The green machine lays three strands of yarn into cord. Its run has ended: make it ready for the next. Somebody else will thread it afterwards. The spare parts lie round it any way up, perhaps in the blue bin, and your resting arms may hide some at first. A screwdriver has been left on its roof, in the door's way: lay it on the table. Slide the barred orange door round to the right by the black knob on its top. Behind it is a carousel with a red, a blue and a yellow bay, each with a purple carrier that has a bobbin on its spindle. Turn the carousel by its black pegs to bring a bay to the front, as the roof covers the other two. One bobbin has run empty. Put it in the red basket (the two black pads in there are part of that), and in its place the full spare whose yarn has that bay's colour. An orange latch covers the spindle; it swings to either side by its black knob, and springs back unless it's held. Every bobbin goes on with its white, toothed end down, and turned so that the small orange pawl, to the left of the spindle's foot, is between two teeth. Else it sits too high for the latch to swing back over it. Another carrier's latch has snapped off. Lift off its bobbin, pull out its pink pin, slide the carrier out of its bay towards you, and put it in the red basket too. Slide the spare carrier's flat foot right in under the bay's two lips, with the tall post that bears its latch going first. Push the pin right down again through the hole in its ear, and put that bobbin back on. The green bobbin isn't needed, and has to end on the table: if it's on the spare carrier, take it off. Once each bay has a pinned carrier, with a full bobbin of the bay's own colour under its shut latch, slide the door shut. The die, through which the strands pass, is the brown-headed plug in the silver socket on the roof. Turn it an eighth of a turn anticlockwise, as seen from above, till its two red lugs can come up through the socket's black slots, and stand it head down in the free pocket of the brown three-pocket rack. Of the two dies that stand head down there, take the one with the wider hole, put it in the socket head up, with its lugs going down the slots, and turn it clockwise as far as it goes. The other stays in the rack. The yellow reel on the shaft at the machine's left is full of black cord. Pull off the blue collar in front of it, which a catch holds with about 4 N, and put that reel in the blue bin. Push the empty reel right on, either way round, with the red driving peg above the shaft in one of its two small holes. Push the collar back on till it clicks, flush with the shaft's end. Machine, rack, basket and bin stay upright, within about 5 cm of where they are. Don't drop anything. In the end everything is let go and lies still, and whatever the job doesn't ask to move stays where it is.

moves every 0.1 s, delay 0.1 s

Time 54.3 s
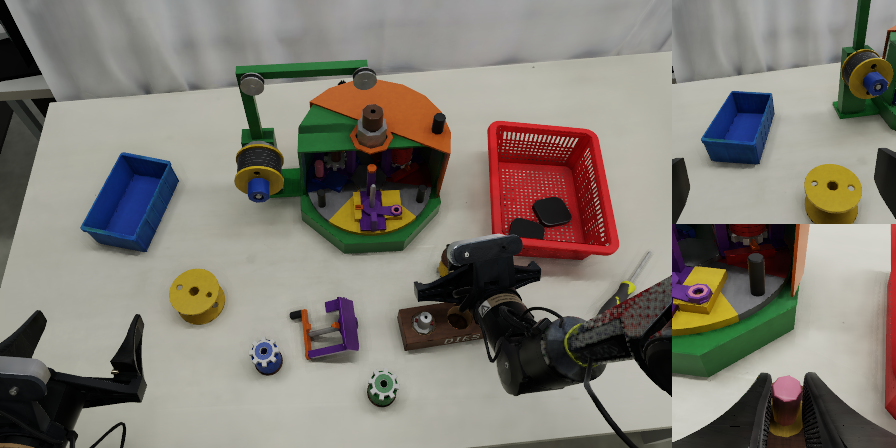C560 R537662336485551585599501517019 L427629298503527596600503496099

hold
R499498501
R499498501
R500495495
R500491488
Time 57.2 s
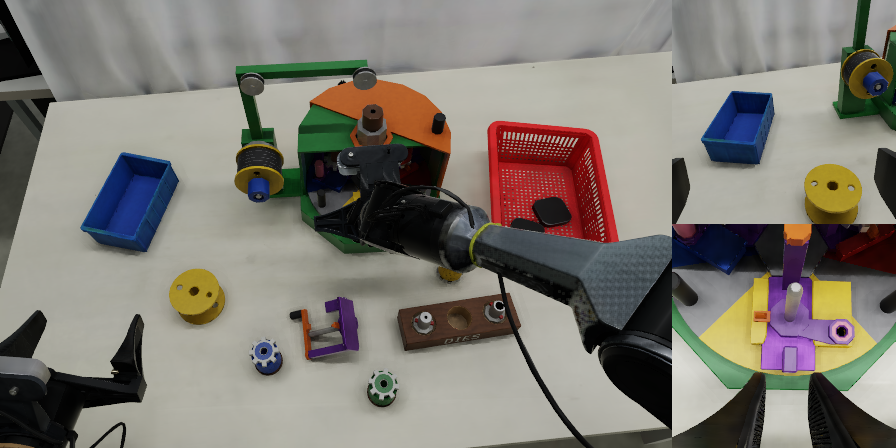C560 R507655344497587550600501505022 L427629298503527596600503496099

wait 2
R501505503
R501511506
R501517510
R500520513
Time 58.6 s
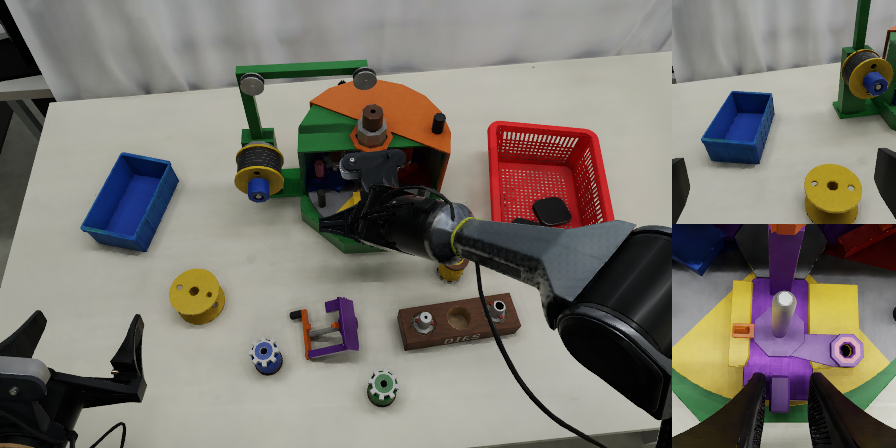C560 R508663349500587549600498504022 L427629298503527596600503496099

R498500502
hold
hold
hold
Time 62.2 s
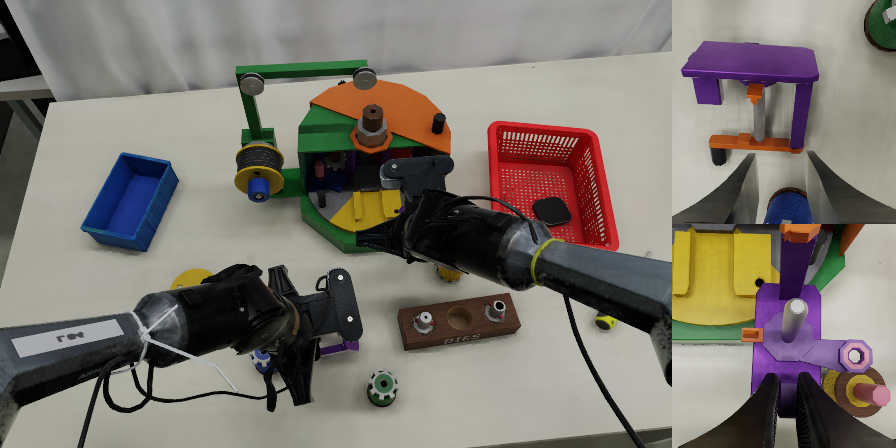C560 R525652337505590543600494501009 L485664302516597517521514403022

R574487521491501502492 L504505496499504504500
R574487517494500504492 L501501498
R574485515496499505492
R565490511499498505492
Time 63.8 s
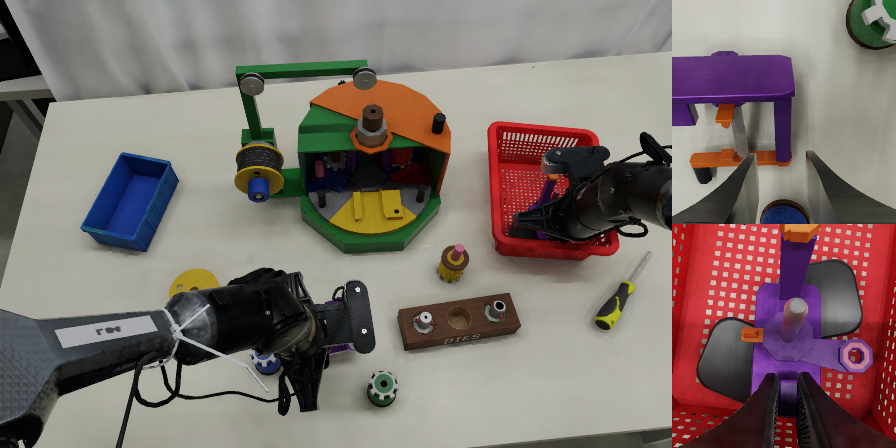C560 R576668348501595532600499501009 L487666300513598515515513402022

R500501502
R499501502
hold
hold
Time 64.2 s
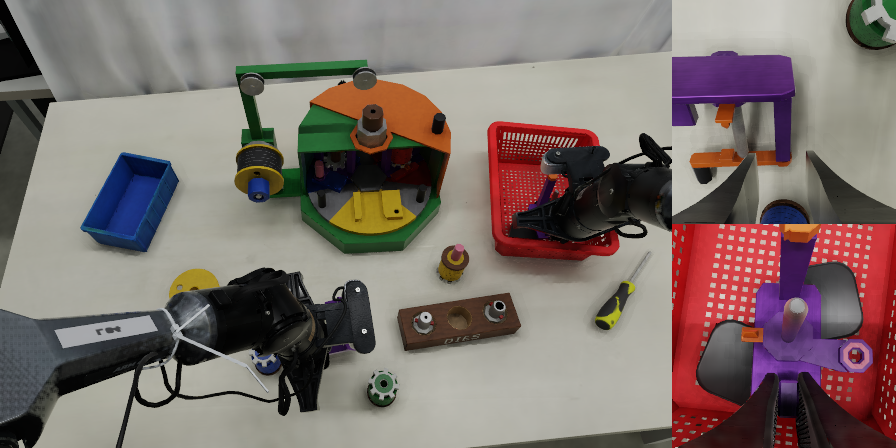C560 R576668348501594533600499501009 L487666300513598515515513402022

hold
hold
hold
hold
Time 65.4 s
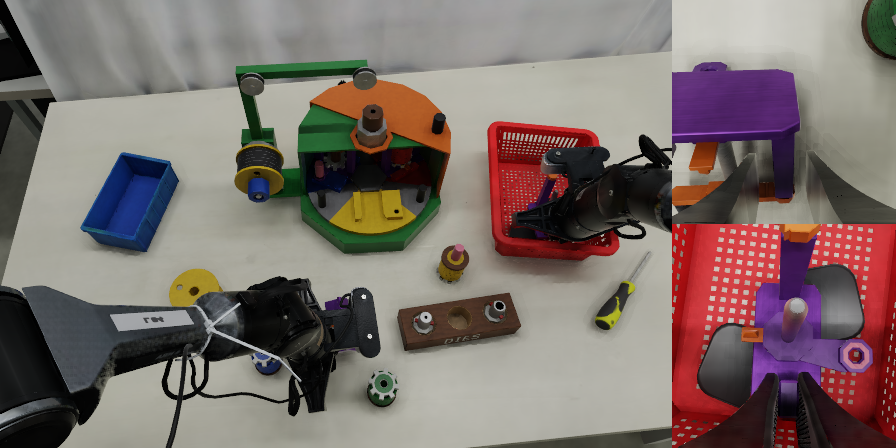C560 R576668349500594534600500500009 L489675302513598515514513402022

L500503500
L499502500
L499502500
hold
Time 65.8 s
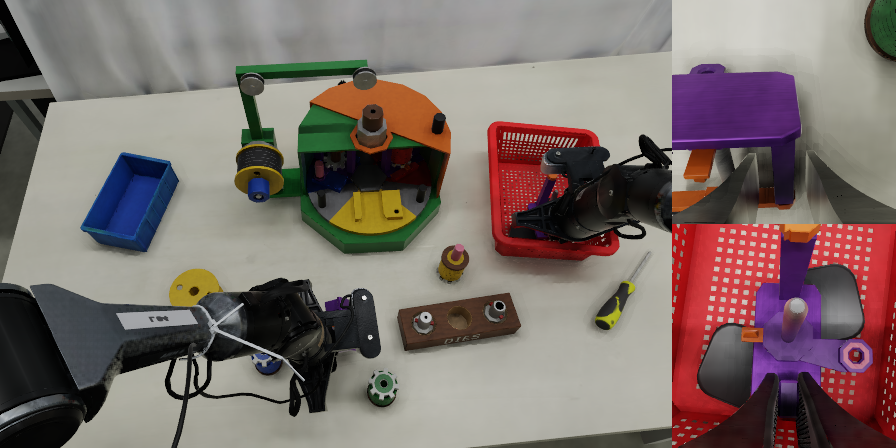C560 R576668349500594534600500500009 L489675302513598515514513402022

hold
hold
hold
hold
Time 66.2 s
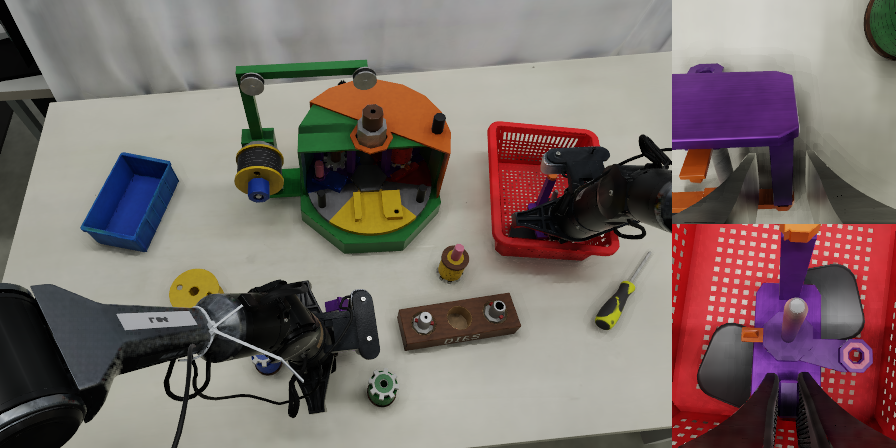C560 R576668349500594534600500500009 L489676302514598515514513402022

hold
R500500500500500500517 L500500500500501500483
R500500500500500500517 L500500500500501500483
R500500500500500500512 L500500500500501500494
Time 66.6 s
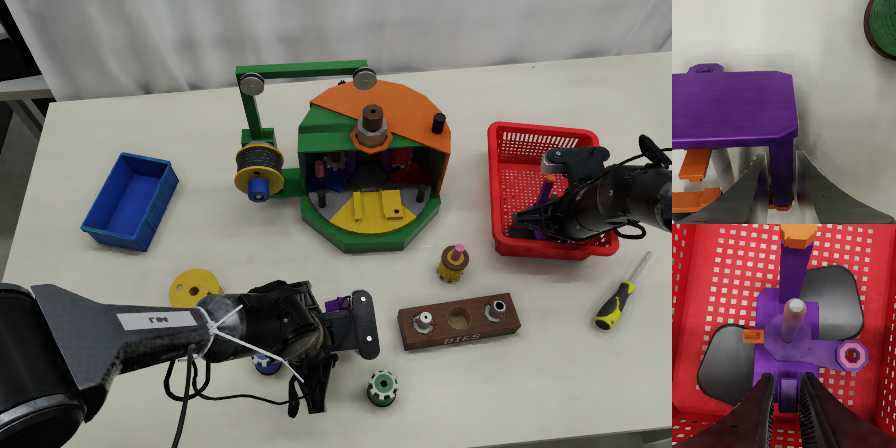C560 R576668349500594534600500500024 L489676302514598515514513402010

hold
hold
hold
hold
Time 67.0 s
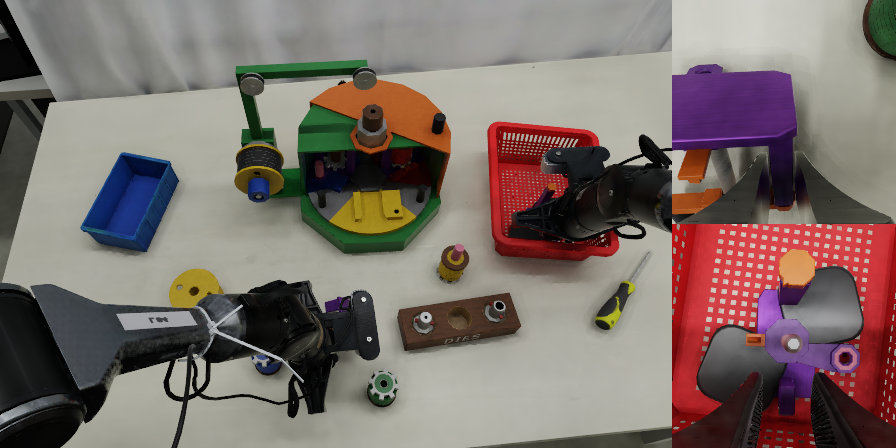C560 R576668349500594534600500500025 L489676302514598515513513402010

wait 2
R500492499 L500492500
R500484499 L499485500
R498469498499500501500 L500477508506506499490
R496454499 L503471518511512497490
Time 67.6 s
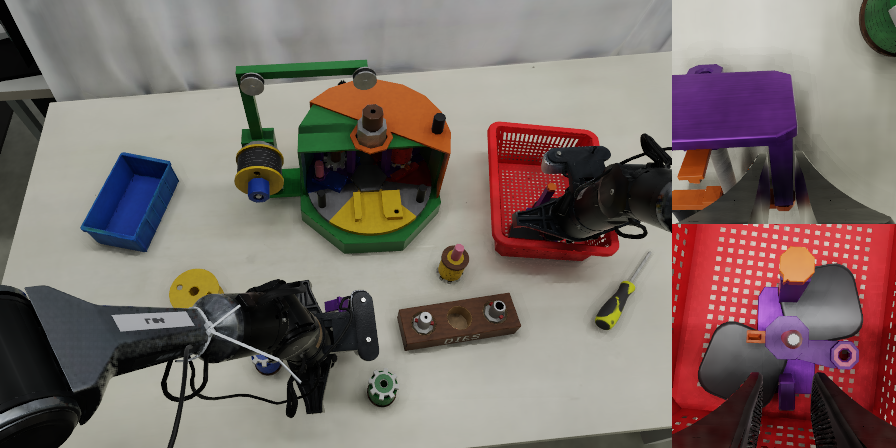C560 R576667348500594533600500500025 L489674301513598515512514402010

R481452492499501506500 L507473530519523496491
R466457485499502510500 L509478537525531495491
R446466473496502515500 L512479537529536495491
R434470465495502518500 L513479533530538496491
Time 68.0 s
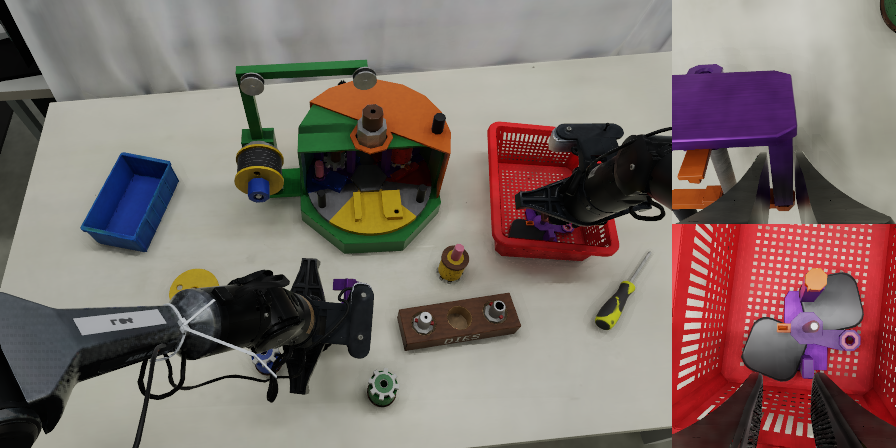C560 R567652345493594532600508498025 L490668311524592531482535408010

R430473457493501520500 L516476526530539496491
R431475452491500521500 L517475521530540497491
R434475447489499521500 L518474513530540497491
R437474444489498521500 L519473508530540497491
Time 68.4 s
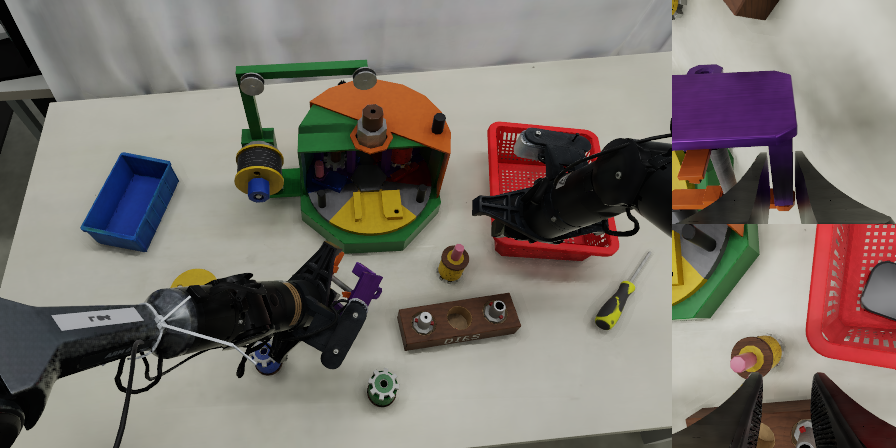C560 R547644333474593526596528496025 L493664318540582541451557434010

R440473440488496521500 L519472500530539496491
R443472437487495521500 L519472494530539496491
R449471435486494520500 L518472486530539495491
R454470434485493519500 L517472480529539495491
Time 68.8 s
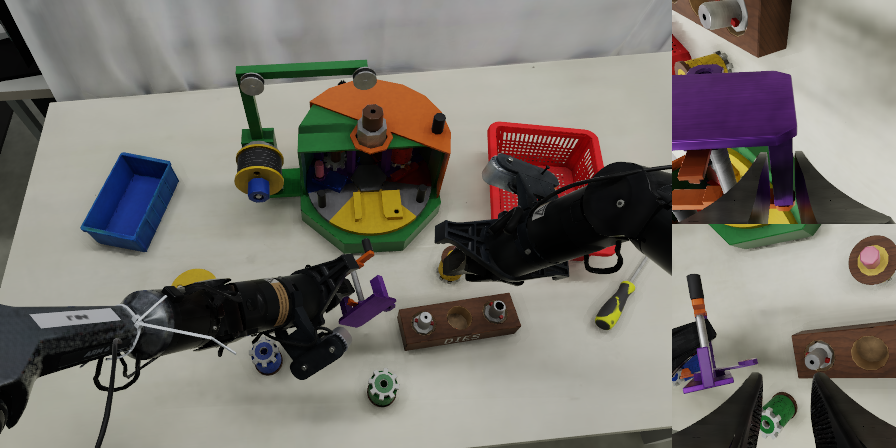C560 R528636314453587513587548493025 L498657318561568541433572482010

R462478443488494515500 L515473474528538494491
R468487453490494511500 L513474470527537493491
R476500470494496506500 L509478475521528493491
R481508484496498504500 L507482480515520494491
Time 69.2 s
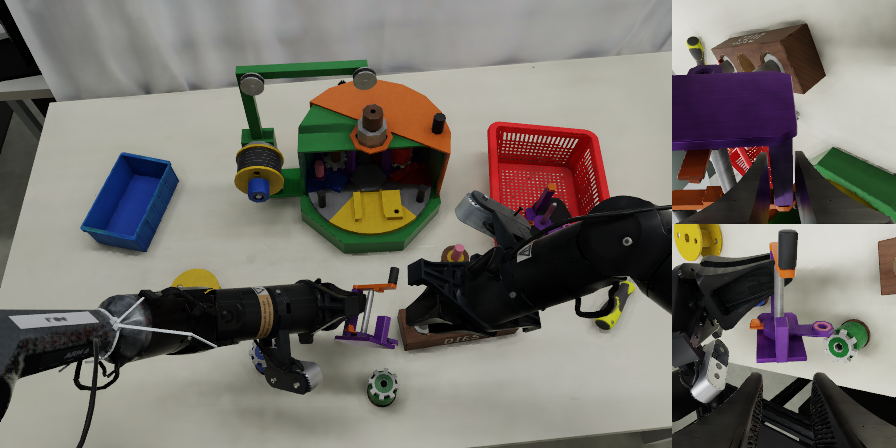C560 R516630297440580499579560491025 L502651310579554528439573532010

R489506494 L504487489508511496491
R494503498 L503490495504505497491
R497502499 L502492499502502498491
R498502498 L502493500
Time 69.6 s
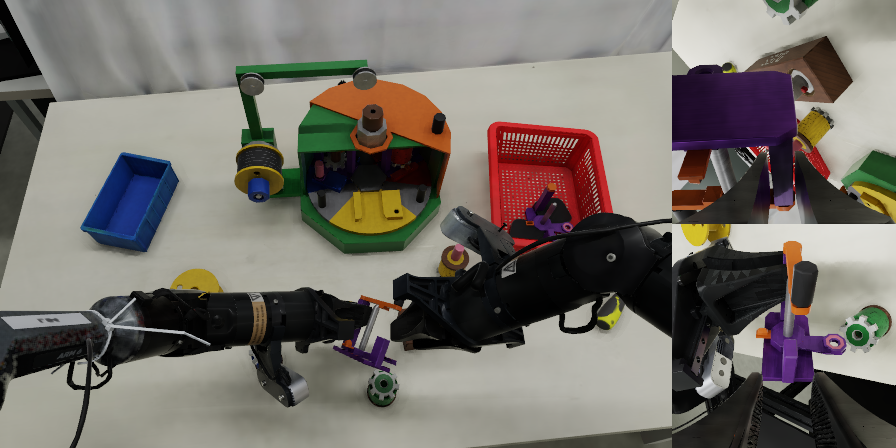C560 R513631294437578497578562490025 L503649306584550522446571546010

R499502498 L501493500
R499502498 L501493501
R499501498 L501494501
L501496500
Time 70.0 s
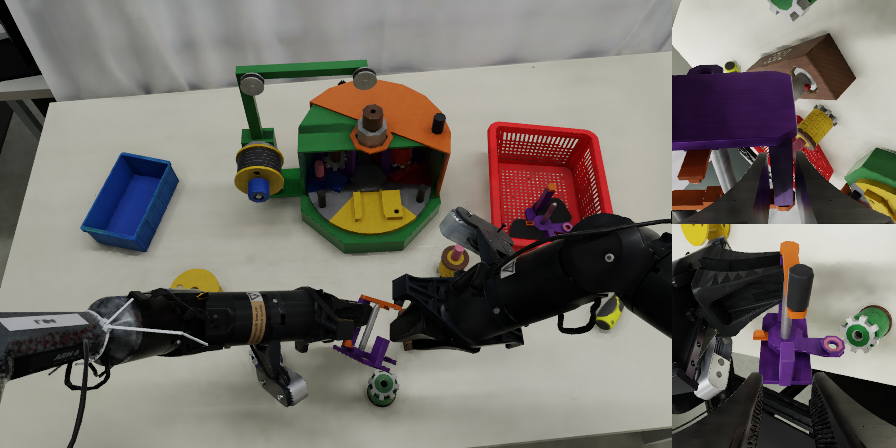C560 R513631294437578497578562490025 L503648306585549522447570547010

L501497500
L501498501
hold
hold
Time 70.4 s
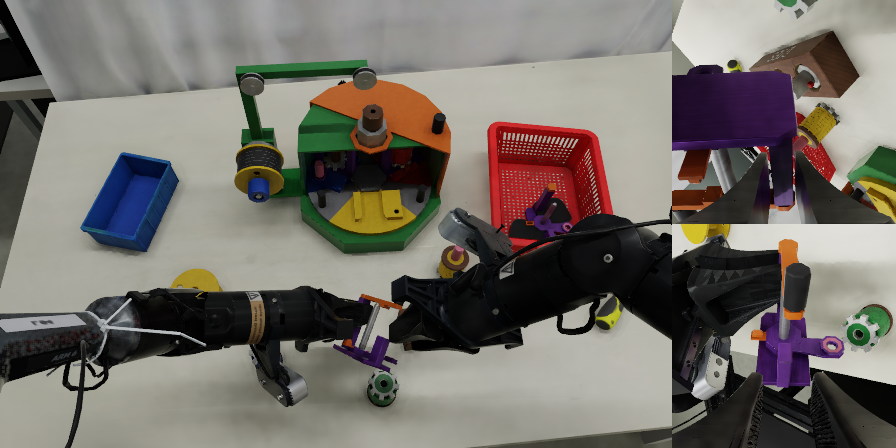C560 R512631294437578497578562490025 L503648306585548522447571547010

R496506500
R492511499500500502500
R487516500
R484518501
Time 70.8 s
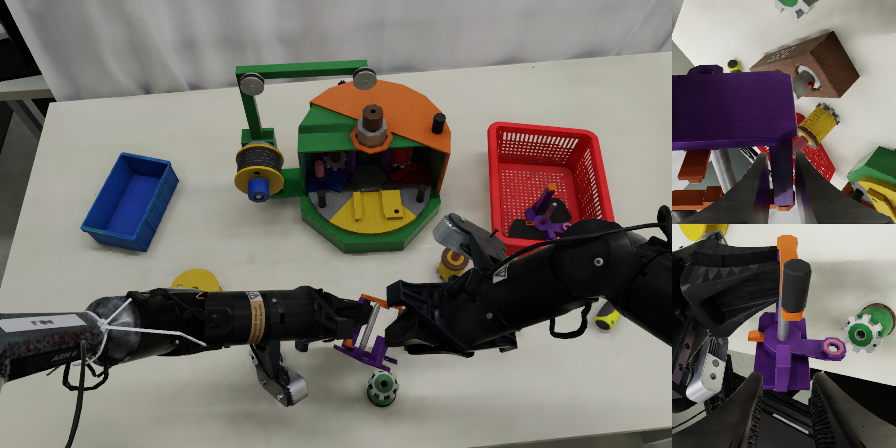C560 R511634293437577496577563490025 L503648306585548522447571547010

R485516501
R487514502
R493509502
R497504502
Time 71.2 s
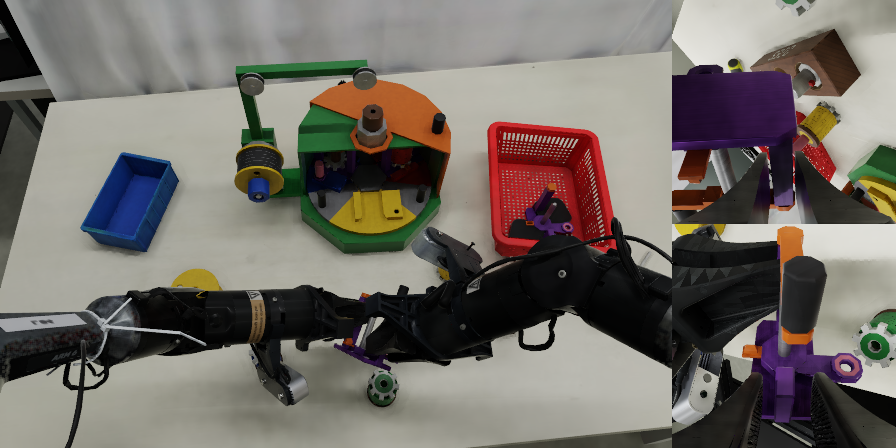C560 R506640293436577496577563491025 L504647306585548522448571547010

hold
hold
hold
R500500501500500501476
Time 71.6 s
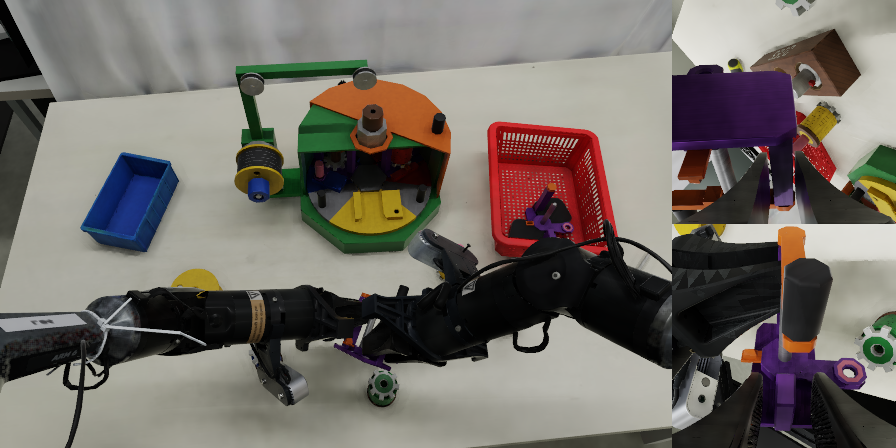C560 R505640293436577496577563491025 L504647306585548522448571547010

R500500500500500501476
R500500500500500500490
R501500500499500500492
R500500500499500500492
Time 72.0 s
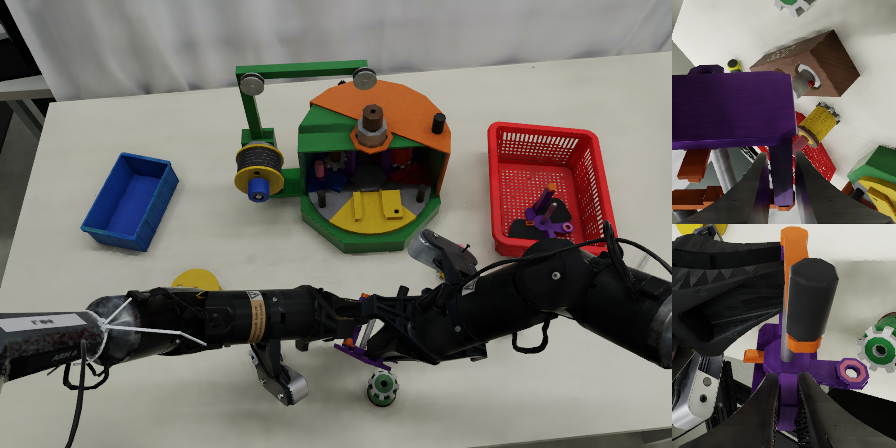C560 R505640293436576496576564491009 L503647306585548522447571547010

R500500500499500500492
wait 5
L500500499500500499514
L500500499500500499513
L500500499500500500509
R500498499 L499503500
R500498499 L499503501
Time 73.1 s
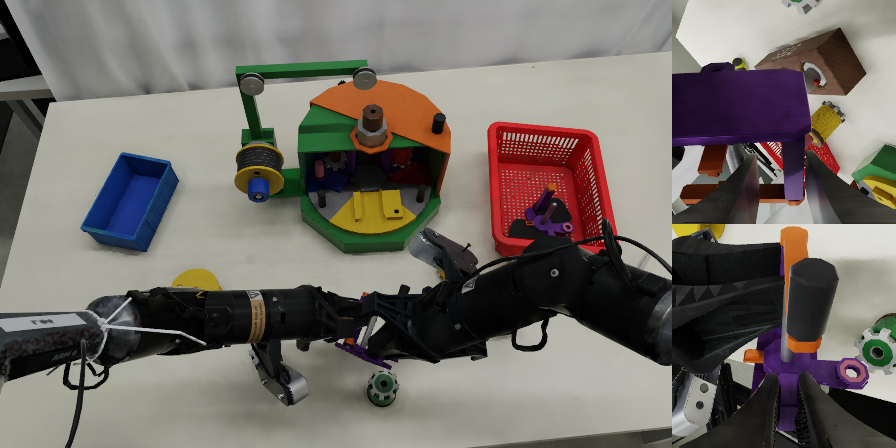C560 R505640294436577496576564489009 L504647306586547522449572547021

R499498499 L498503501
R499498499 L498503501
L499503500
L493500499
L488497498
L477490493
L468486488
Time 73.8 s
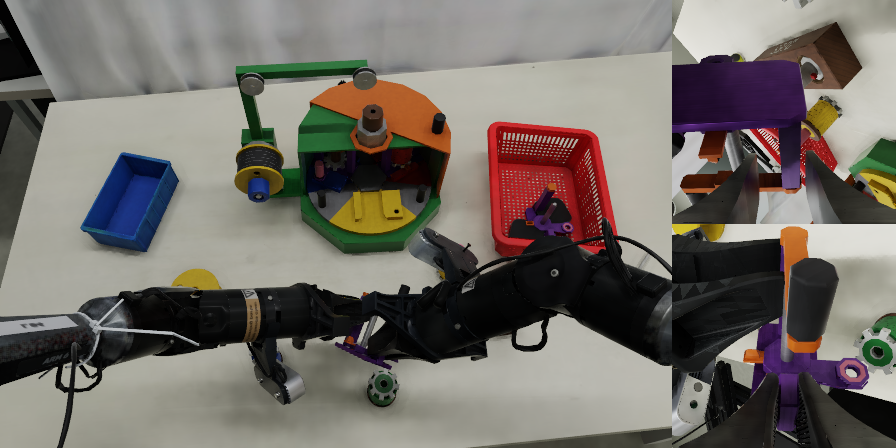C560 R505640294436577496576564489009 L502645306585547523448571547021

R496500508505501501492 L462484481
R491502516509502501492 L461482475
R482505538521507500492 L471487476498502501500
R475509558531511500492 L480493478497503501500
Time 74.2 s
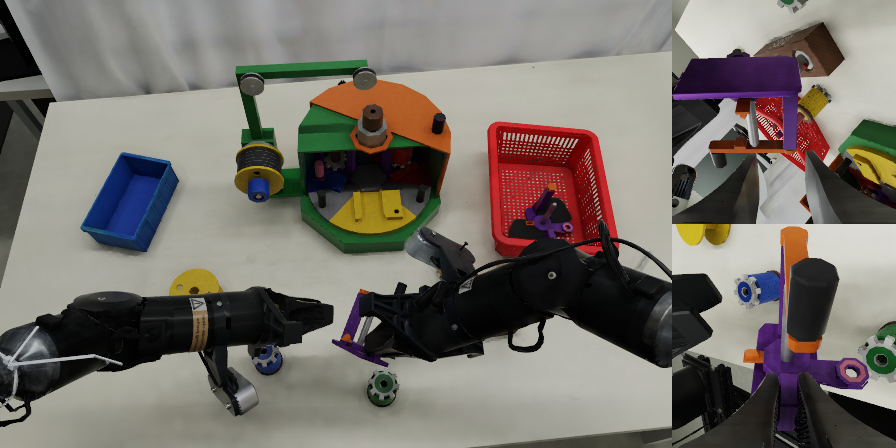C560 R504641296435576501576564493009 L490639302585547525447570547021

R478514573539515494492 L489498485497502501500
R486518578543518488492 L495501491497502500500
R500523571542519480492 L499502494
R512527562541519473492 L500501495
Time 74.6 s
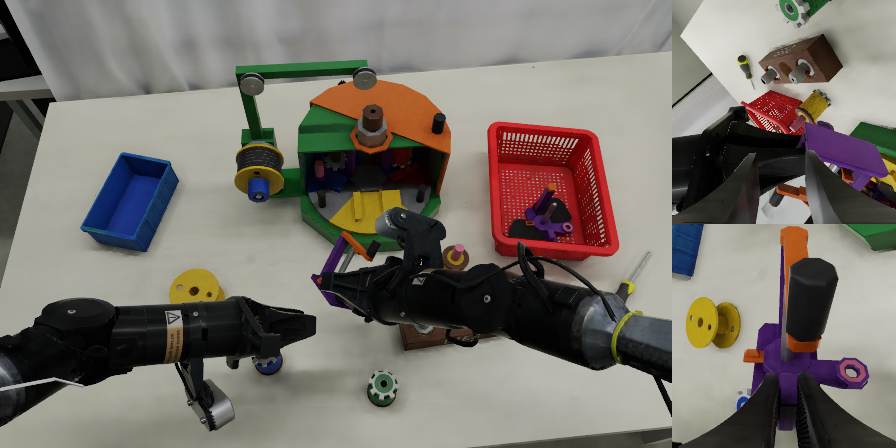C560 R496646316443572540580560508009 L486637299585548524447571547021

R526528548537518465492 L500502495
R535527537534518461492 L500502495
R534520525528514464492 L499502496
R531514518523511469492 L500501497
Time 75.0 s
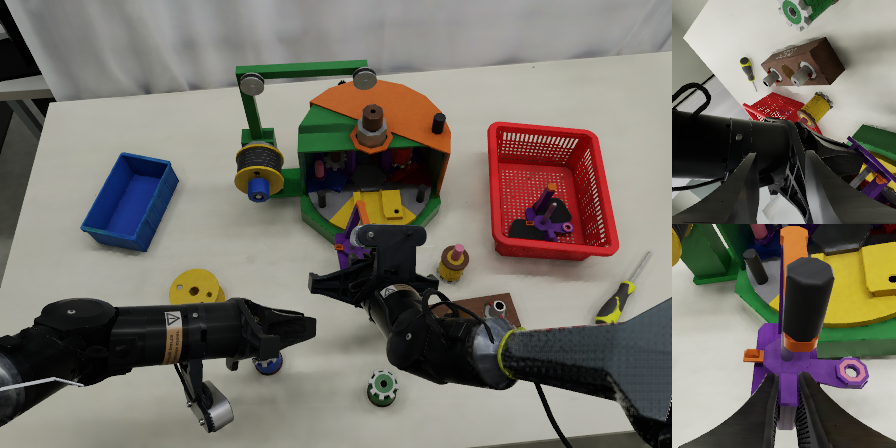C560 R502656330477562575597524510009 L486637298585548523448571547021

R520512515514507480492 L500501499
R512513515508504489492
R506509511504502495492
R504504508503501497492
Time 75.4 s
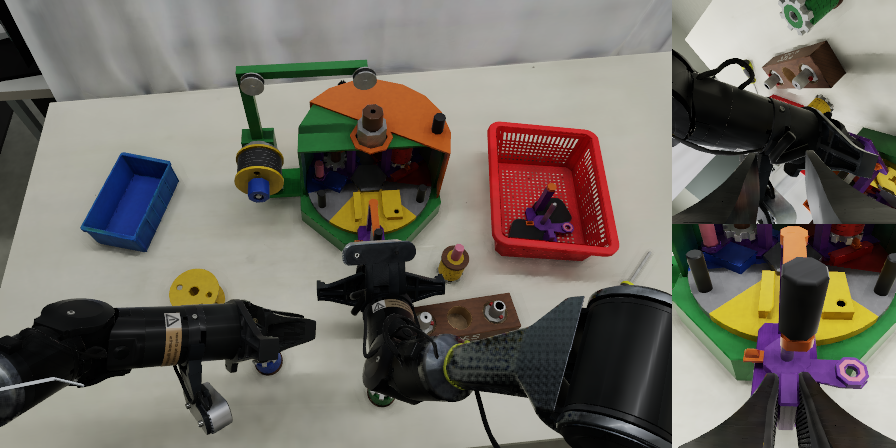C560 R507662334494553584600502505009 L486637297585548522448572547021

R503499506503501498492
R503499505503501498492
R504499505503501498492
R504499504503501498492
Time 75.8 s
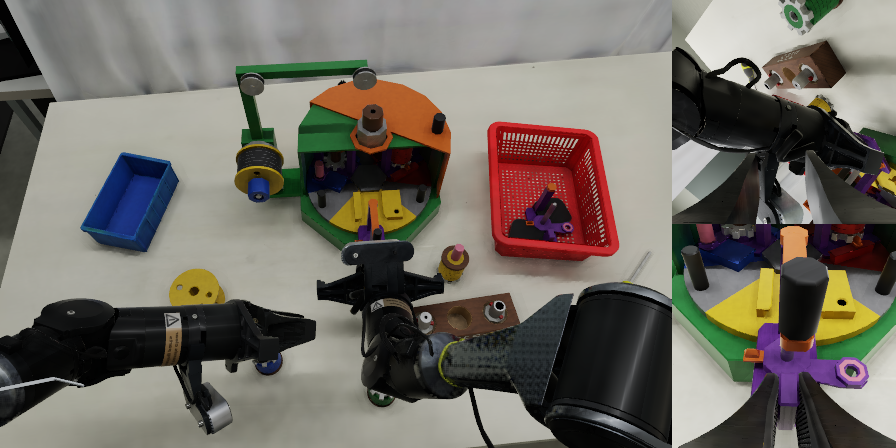C560 R507663335495553585600501505009 L486637297585548522448572547021

R503499504
R502499502
R501499501
hold
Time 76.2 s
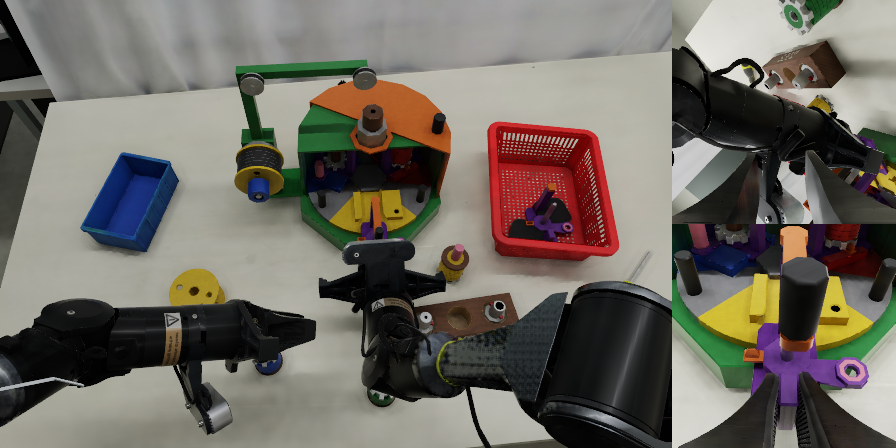C560 R508662336496551586600500504009 L486637297585548522448572547021

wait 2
R500501500499499500492
R501502500
R501503500498498500492
R501504499497498501492
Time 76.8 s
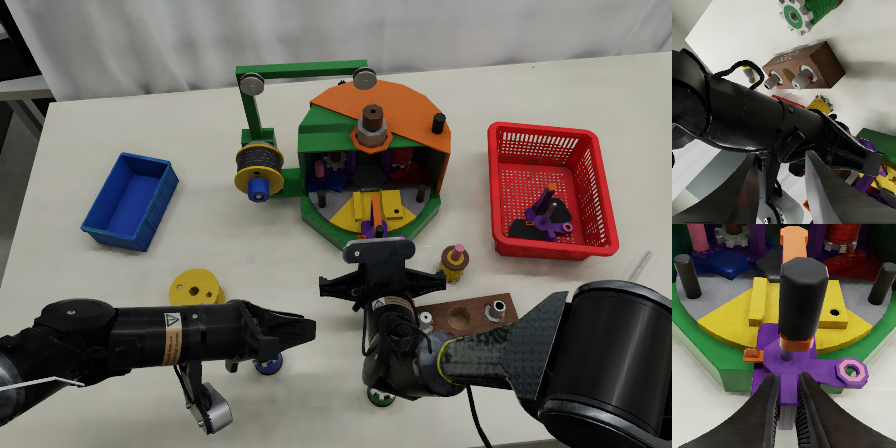C560 R508662337496550586600500505009 L486637297585548522448571547021

R501504500497498500492
R500504500497499500492
R500503502
R499502503
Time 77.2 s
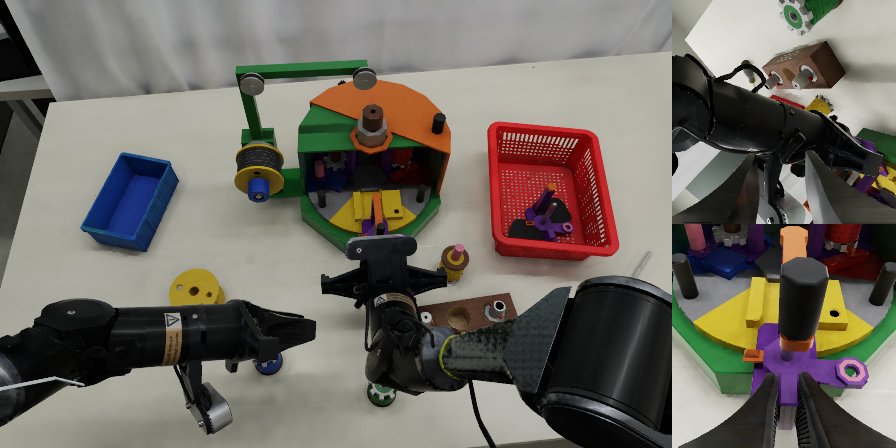C560 R509663337495551586600500505009 L486637297585548522448571547021

R498502505
R497502506
R497502509500498500492
R498502511
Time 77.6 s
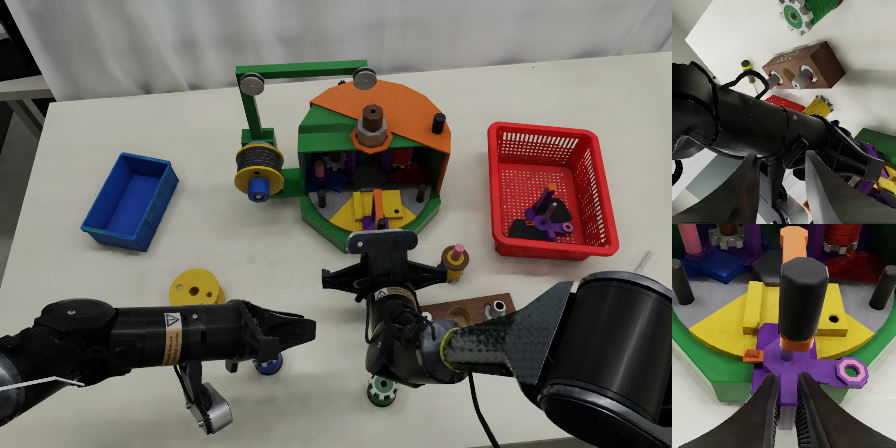C560 R509663339495552585600501505009 L486637297585548522448571547021

R498501513
R499501514500500500492
R499501514
R499501514
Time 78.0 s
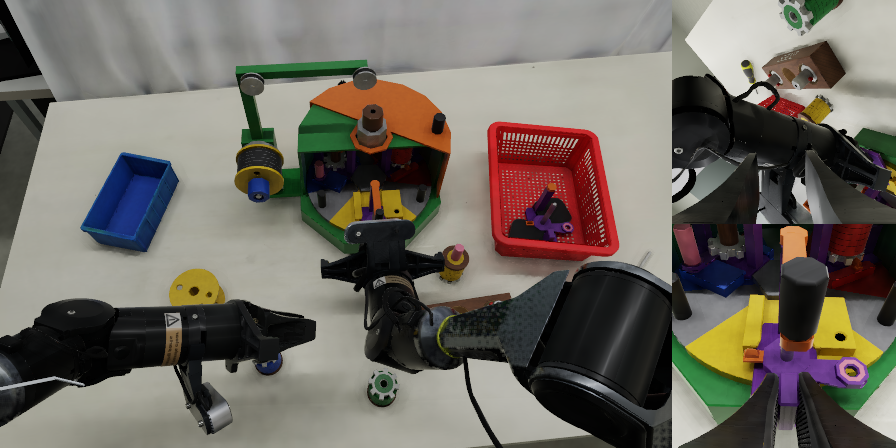C560 R508663344495551586600501505009 L486637297585548522448571547021

R499501514500499500492
R499500514
R499500514
R499500513
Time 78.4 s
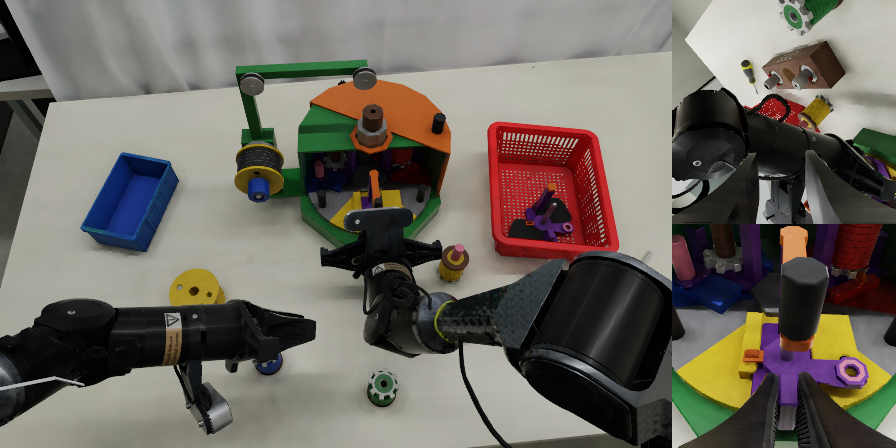C560 R508663349494550586600501506009 L486637297585548522448571547021

R499500508
R499501504
R499501502
hold
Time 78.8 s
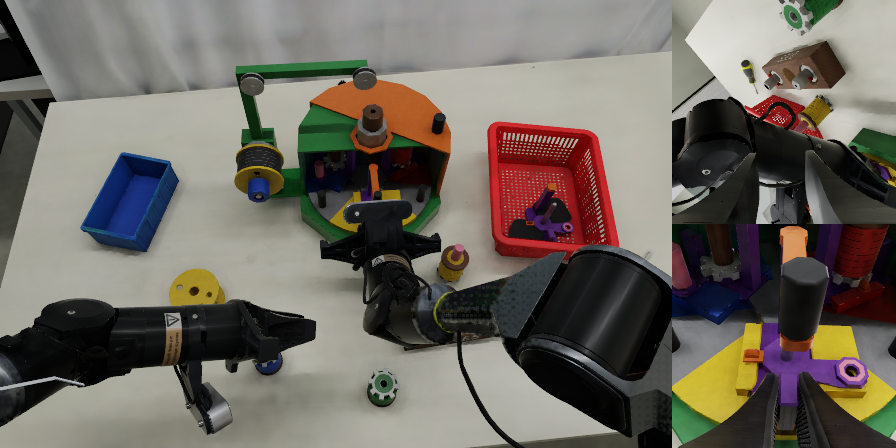C560 R508663351494550586600501506009 L486637297585548522448571547021

hold
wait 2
R499500501500500500519 L500500500500500500478
R499500501500500500519 L500500500500500500478
R500500500500500500514 L500500500500500500492
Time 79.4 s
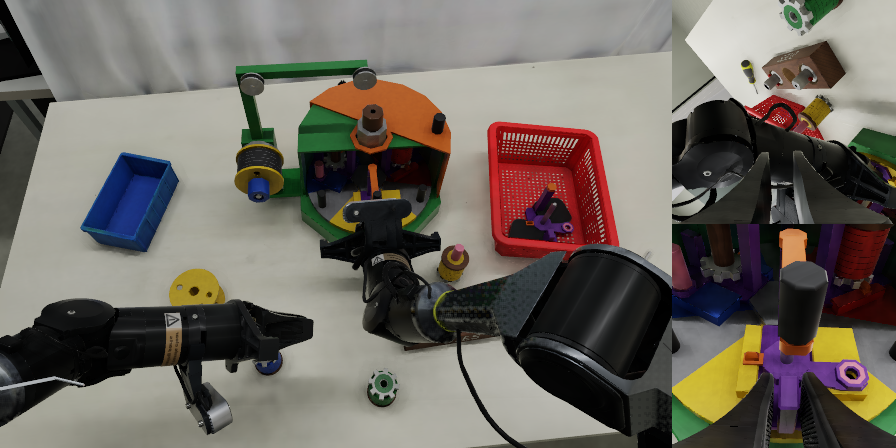C560 R508663352495550586600501506020 L486637297585548522448571547004

R499503497
R499503496
R499503496
R499502496
R500502497 L502498502497497498500
R501502498 L504496504493494495500
R502498492 L509492510484487489500
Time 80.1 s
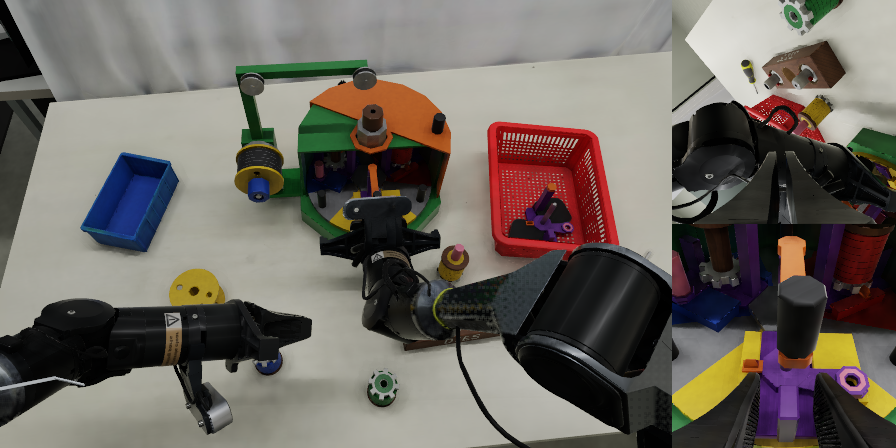C560 R508663352495550587600501506027 L486637298585547522448572546000

R502494486 L513489515476481483500
R511488472 L515487519470477479500
R522481462 L514486522467475477500
R542481457502502501500 L511487525466474476500
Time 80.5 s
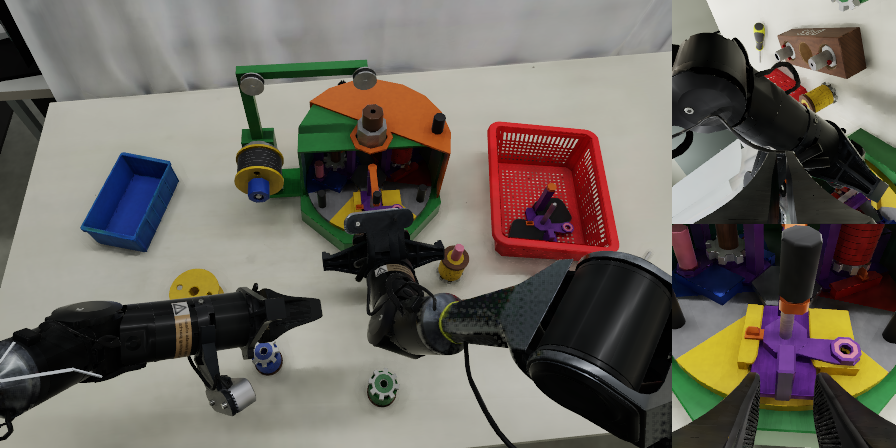C560 R509663345493552585600498509027 L490634303587539530455588515000

R556484456503503502500 L509489526465474475500
R562488466503501502500 L506492528465473474500
R561489476503499503500 L504494529466473474500
R545490487503498504500 L500498530466473474500
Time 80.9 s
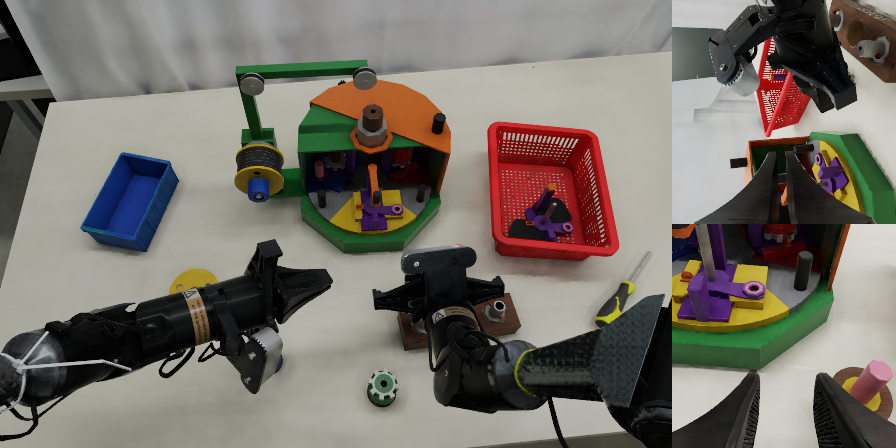C560 R528660331494552585600497509027 L492633312585530544482594471000

R531491494502499504500 L497501530466473474500
R515492500502500503500 L493504530467472474500
R506492503503500502500 L491506529468471474500
R502494503502501502500 L487510528470470474500
